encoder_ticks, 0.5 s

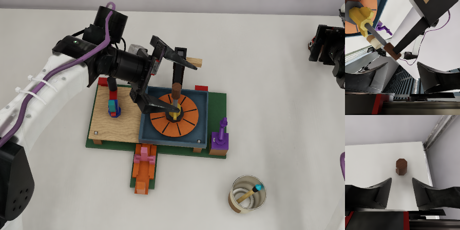R joints -15 132 96 6 -8 -6, 607 -455 55, 86 -10 -50, -10 -99 2, 65. L joints -23 115 100 -38 56 -84, 362 -26 234, -3 -90 -44, 66 -35 67, 91. Camera -12 22 863, 44 -4 -90, -1 -100 4
1872,3552,3142,2118,1961,1978,65,1781,3351,3183,1612,2689,1095,91

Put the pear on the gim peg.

1867,3562,3144,2126,1942,1976,66,1781,3351,3183,1612,2689,1095,91
